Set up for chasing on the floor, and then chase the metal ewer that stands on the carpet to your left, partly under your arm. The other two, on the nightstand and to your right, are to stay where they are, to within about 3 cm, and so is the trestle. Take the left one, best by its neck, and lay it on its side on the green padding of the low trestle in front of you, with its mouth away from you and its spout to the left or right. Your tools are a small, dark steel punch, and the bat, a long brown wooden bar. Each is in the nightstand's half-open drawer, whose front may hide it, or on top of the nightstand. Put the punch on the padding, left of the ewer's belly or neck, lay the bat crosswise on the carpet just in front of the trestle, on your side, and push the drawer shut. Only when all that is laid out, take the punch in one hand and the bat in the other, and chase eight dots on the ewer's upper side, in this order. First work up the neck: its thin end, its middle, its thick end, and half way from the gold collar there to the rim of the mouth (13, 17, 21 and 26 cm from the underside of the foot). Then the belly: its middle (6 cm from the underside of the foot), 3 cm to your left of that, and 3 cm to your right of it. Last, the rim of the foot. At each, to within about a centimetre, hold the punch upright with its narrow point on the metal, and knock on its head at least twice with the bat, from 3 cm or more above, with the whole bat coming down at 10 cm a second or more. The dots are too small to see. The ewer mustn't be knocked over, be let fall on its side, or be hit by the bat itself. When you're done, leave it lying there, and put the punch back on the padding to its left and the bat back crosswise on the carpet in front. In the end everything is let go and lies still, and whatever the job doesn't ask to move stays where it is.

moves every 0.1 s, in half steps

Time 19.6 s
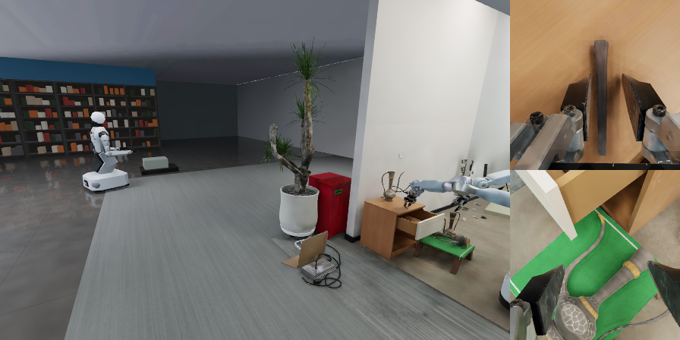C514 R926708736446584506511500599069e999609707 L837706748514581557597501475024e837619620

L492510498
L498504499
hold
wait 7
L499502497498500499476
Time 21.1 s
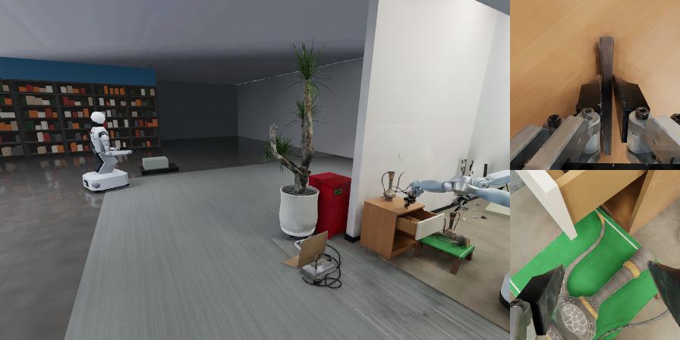C514 R926708736446584506511500599069e999609707 L837707748514581557597502475010e837618620

L500500500500500500491
L501472498
L501442498500498500491
Re486474496 L515422483503484499491
Re481464496 L532422470504474500491e494444445
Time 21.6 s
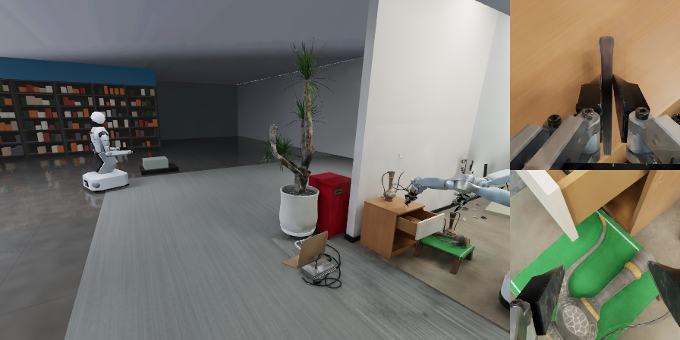C514 R925708735446584506511500599069e999608707 L835700746509582557598502481010e836615617

R503500502 L579460442503478499491e491450434
L605492423500482500491
L618514408498484499491
Re480464495 L624510411501486498491
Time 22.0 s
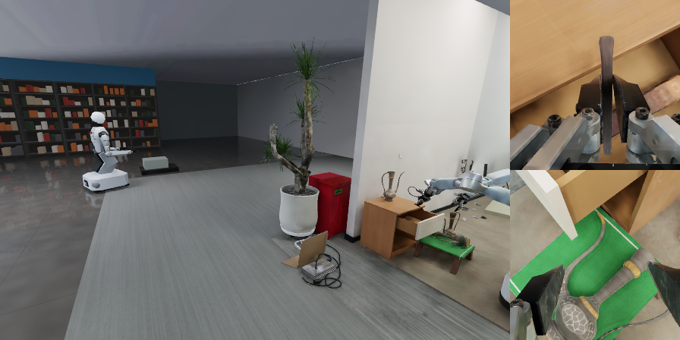C514 R925708736446584506511500599069e999605707 L853697730497582558600502502010e834608604

R454494495500486504500e441458513 L624506414503486499491
R412490491500470507500 L618508412503484499491e503478479
R390486497501464510500 L619508411501484498491e506482494
R389486499500466512500 L616512409500484500491
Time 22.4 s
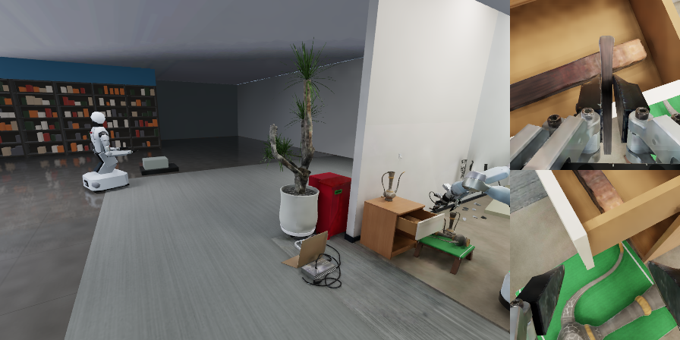C514 R911707732442582495493501600069e999601712 L871700715490581558599502515010e834605599

R388486500498466511500 L617514414500484500491
R387488497498466511500e402528535 L613516416500484500491
R385486501500466512500e402538532 L599538433501482498491e511532579
R384486498499466513500 L584560450501480498491e517556604
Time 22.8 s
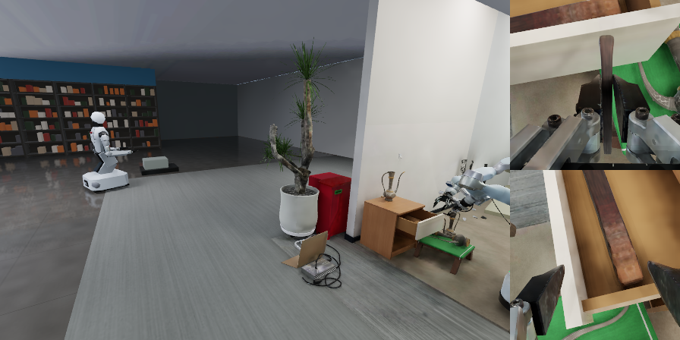C514 R886704729440576476464501593069e999606719 L892706698479580556595503532010e838607613

R388496496500470512500 L567594477499478497491
R397508496499474509500 L552614499499476497491
R410534490501480505500 L535630507498472499491
R419552491501486505500e420566505 L529634510498472499491
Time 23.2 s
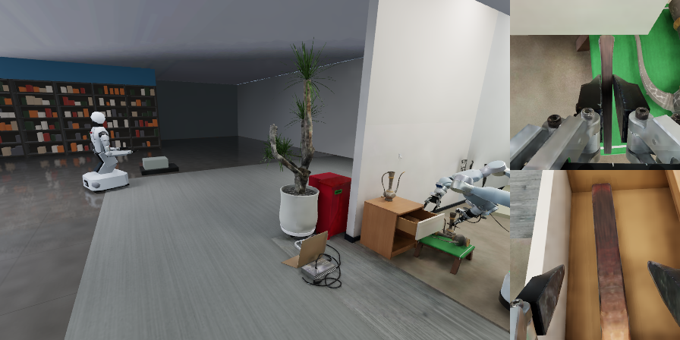C514 R866707726441573466449499586069e990615721 L902729698470581551587501549010e847623637

R434576481501492503500e434578505 L525636513498476499491
R438588479 L518636513500478500491e544632555
R451580477 L509636508499484502491e529638525
R460566481 L507640500498490499491
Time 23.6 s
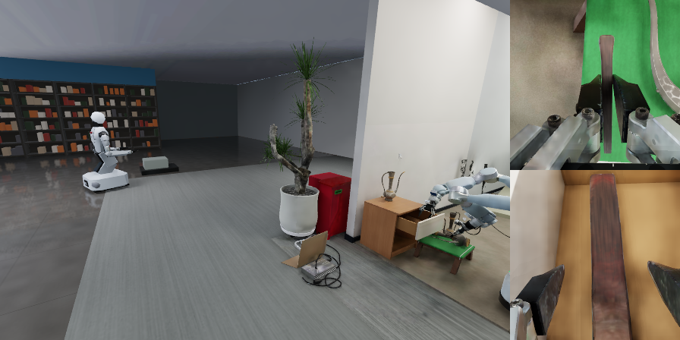C514 R856723722441572464447499585069e979628721 L906756700464580547581502558010e855647647

R478532494e482536499 L503622499
R490510497e499522502 L498606499e507604476
R493492503 L496578502e497594466
R495494501 L496564495497494498491
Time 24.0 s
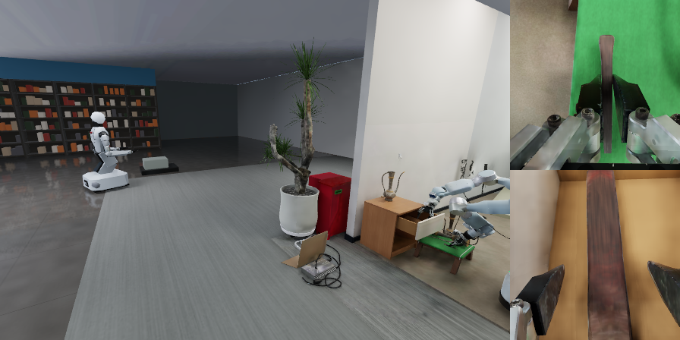C514 R854726721441572464447499585069e978633721 L906774700464580547581502559010e858664645

L499538502
L499522506e497538477
L501508505e494530480
Re502506501
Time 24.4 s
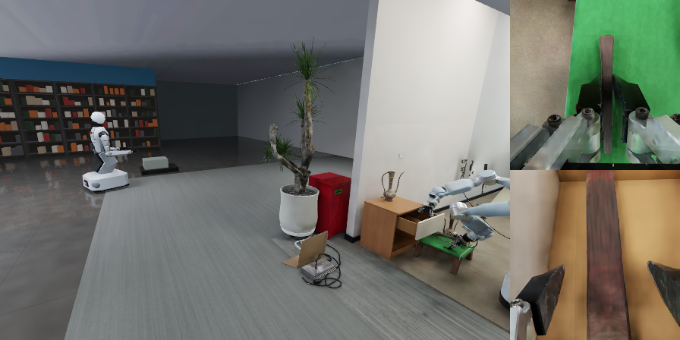C514 R853726721441572464447498585069e978633721 L906780699463581546580502560010e858672641

Re503508502 L501496505
L499496506
L499496506
L498498503
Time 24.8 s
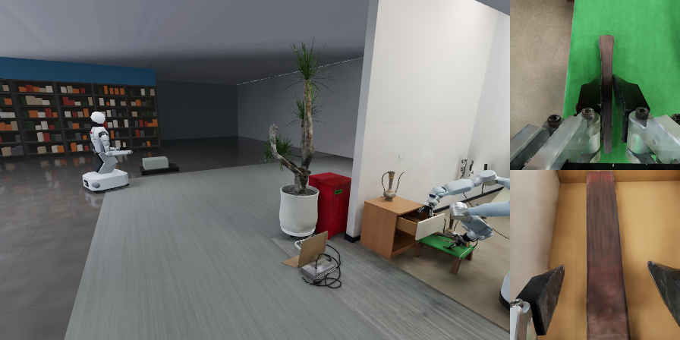C514 R853726721441572464447498585069e978633721 L906780700463581546580502560010e858672641

hold
hold
hold
hold
R490524494500502500500 L500500500500500500521
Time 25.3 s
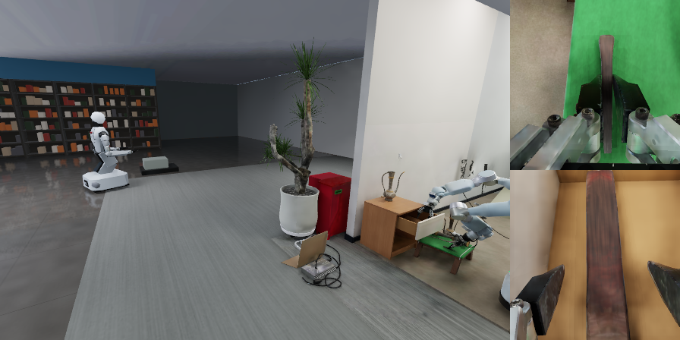C514 R853726722440572465447498585069e978634721 L906780700463581546580502560011e857671641

R481546489 L500500500500500500521
R479554480498502499500 L499472497502502501518
R480548486 L497444493502502501506e475488483
R490536494500502500494e495540497 L488418474502504501500e454474468
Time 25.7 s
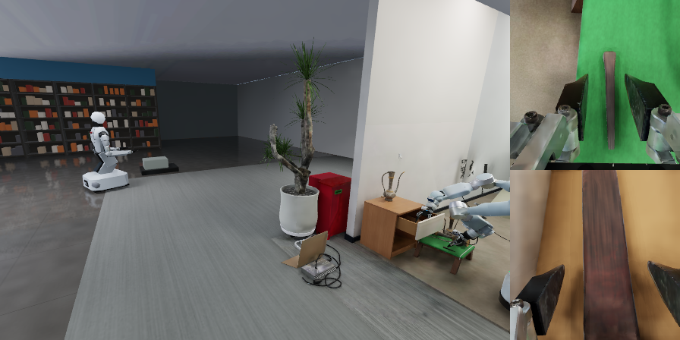C514 R850735719440572465448499586069e974640720 L904774700463580547580502560029e855670640

R495528497500502500494e503538499 L481410454503506499500
R497516498497502501494 L468408448504510500500
R496510500 L455410450503510502500
R496504500502500501460 L430422460502508504500
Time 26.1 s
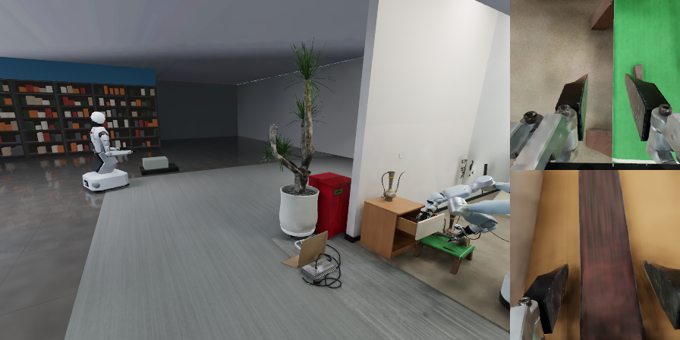C514 R849739719440572466449499586058e974645720 L895754690464578551583502556030e842657628

R498500496502498501460 L414432476503510502500
R499498495500498500460 L400440484503508502500
R498498496500500500461e504512500 L394442485503506502500
R497480498500500500460e511504504 L393444487503508502500
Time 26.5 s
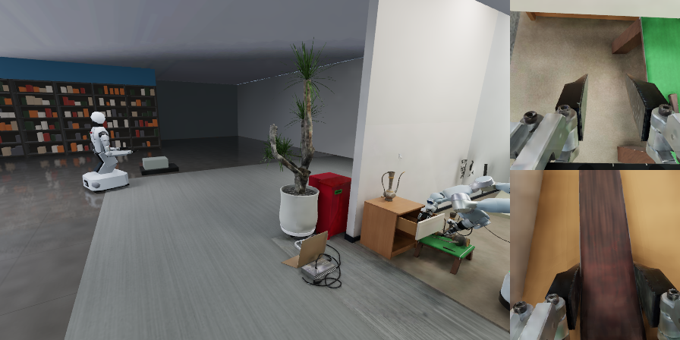C514 R850739719441573466449499586040e975645720 L875742688467576555586501551030e830643605

R498460496499500502460 L392444486504506505500
R496428500 L390444485504506505500
R496410500 L392446486503506502500e496480348
R494394499 L405454487503504502500e506494370
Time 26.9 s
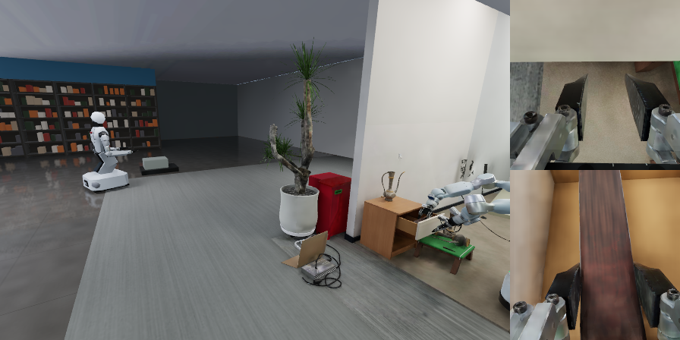C514 R850727719441573466449499586040e978640721 L853732685468574559589502546030e826635578

R495390497e525464508 L422462490503502502500
R497386498e526470507 L461480495
R496386500 L485494498
R506406506
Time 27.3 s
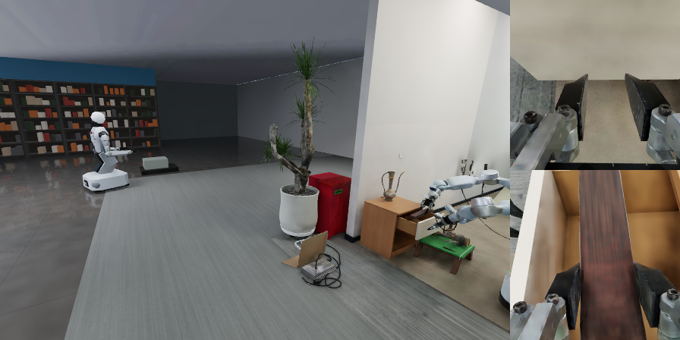C514 R850707719441573465449499586040e983633722 L846728684468573560589502546030e828634567

R516426512
R514462508
R502482501
R497492493
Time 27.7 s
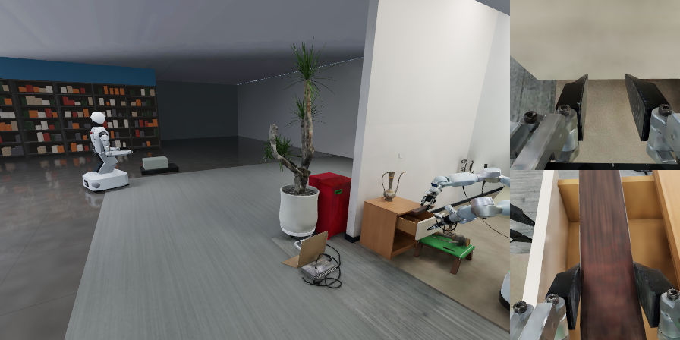C514 R853701721440573466449499586040e986629723 L846728684468573560589502546030e828634567

R497494498
R497494498
R497494498
R498496499
hold
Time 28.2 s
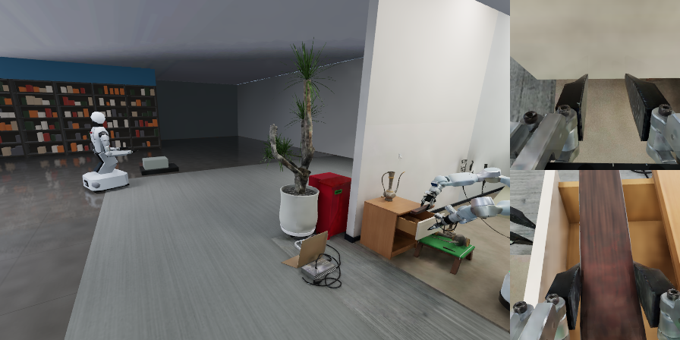C514 R852700721440572465449499586040e988629723 L846728684468573560589502545030e828634567

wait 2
R555500498
R611502497500496500490
R642502501
R639502490498494499490
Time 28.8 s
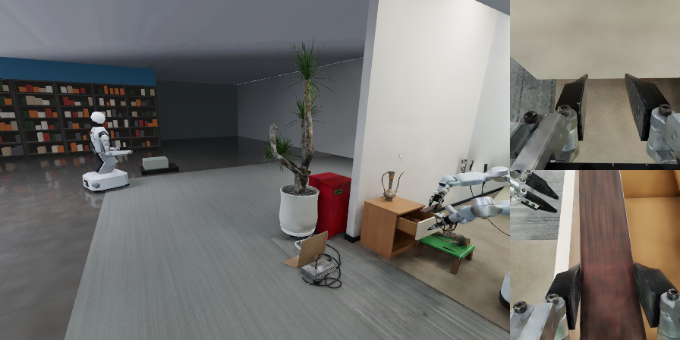C514 R873701721441572465447499585040e999627724 L846728684468573560589502545030e828634567

R632506479498494499490e626512492
R629512480500496500490e625520482
R620520463
R616530451499494502490
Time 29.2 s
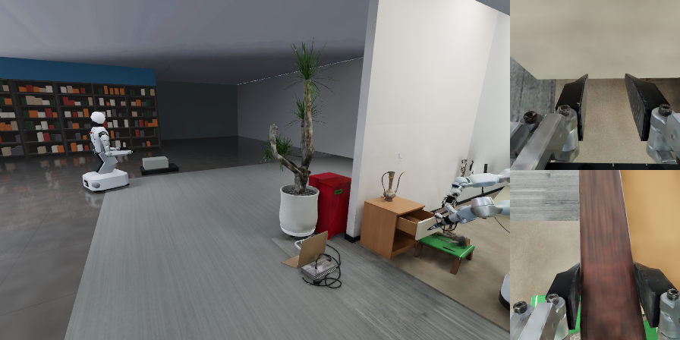C514 R899704717441572464445498584040e999630720 L846728684468573560589502545030e828634567

R609544435
R602552428
R599560417e593538453
R598564412e590540447
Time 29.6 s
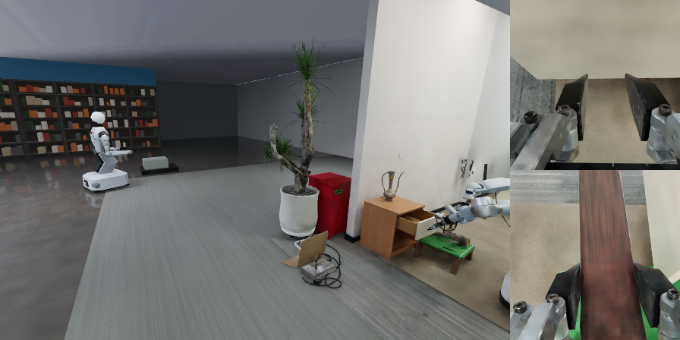C514 R919715705442573463444498583040e999634712 L846728684468573560589502545030e827634568

R594562410496496500490 L491498518
R594560410 L481498535
R590568416 L467496555
R583574419 L459496564
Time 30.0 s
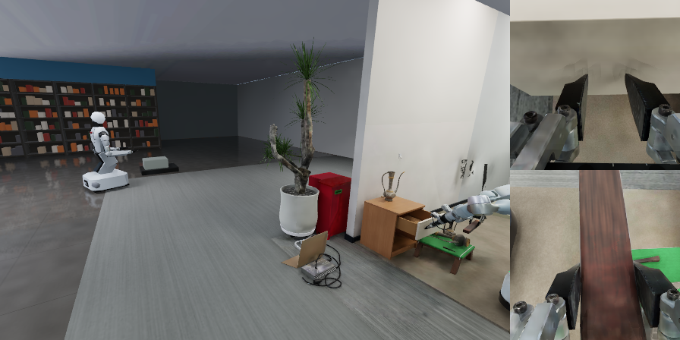C514 R937728690442572462443498582040e999639701 L844729691469574559590502545030e827634574

R568588429 L455494571
R557598436 L448490574
R543612449 L448490574e498512546
R534624460e480542518 L448490574e499516544
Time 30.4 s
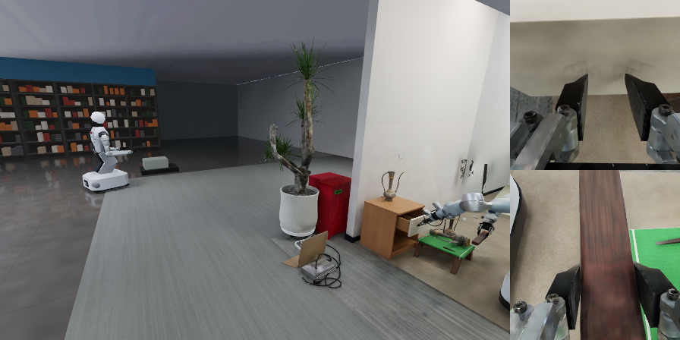C514 R947747679442572462443497582040e999643699 L836729704469574559590502544030e826634584

R525636471e465556528 L450492575
R521638473 L450492575
R517640480 L451492573
R518644483 L450490572
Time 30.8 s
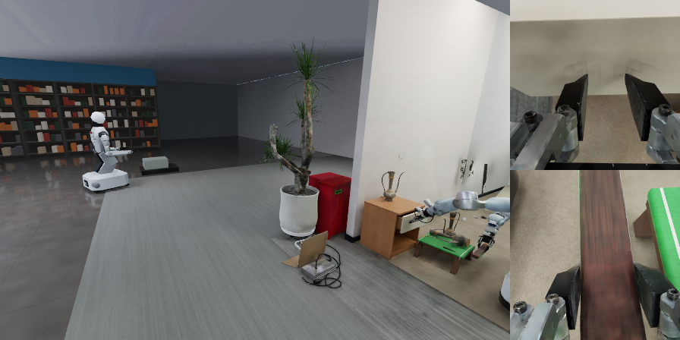C514 R949774675442571461443498582040e999655705 L829729718469574559590502544030e827635594

R515646490 L457490560e505516538
R515646495e443592505 L463492550e505518531
R512630500e454586495 L473494537
R508612502 L478494529
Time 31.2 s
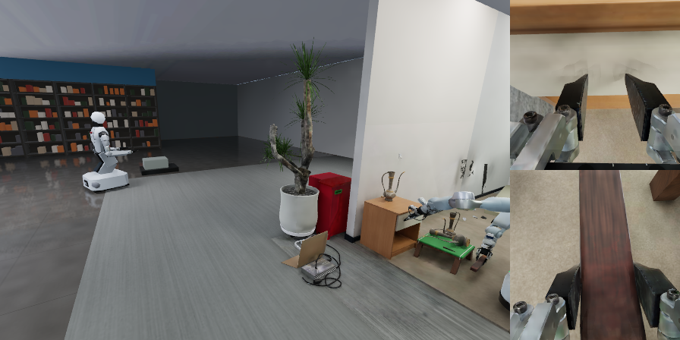C514 R950800674442572461443499582040e999671707 L824729727469574560589502545030e828637600

R504584505 L482494517
R506568506 L486494512
R504548505 L490494508
R501536503 L492494505
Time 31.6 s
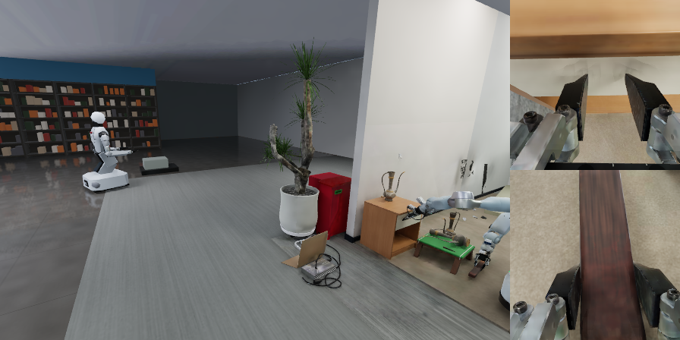C514 R950812675443572461443499582040e999679706 L823729728469574559589502545030e828637602

R502522501 L493494503
R502516501 L495494504
R503508499 L493494503
L493494503
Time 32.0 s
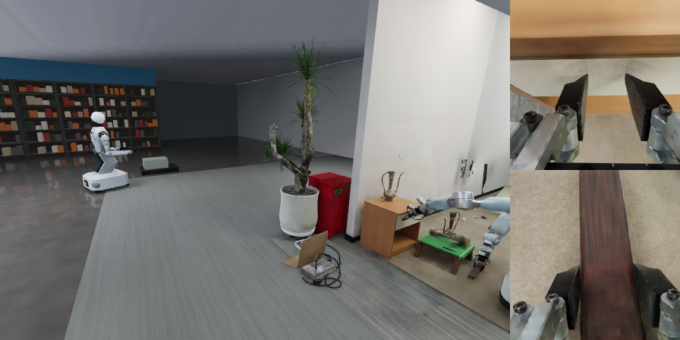C514 R950814676443572461443499582040e999681706 L822729729468574560589502545030e828637602

L495494504
L496494502
L496494502
L496494502
L496496502
L496496502
R501500498500498500528 L524498463493498496500
R500500500500498500528 L553502424486498492500
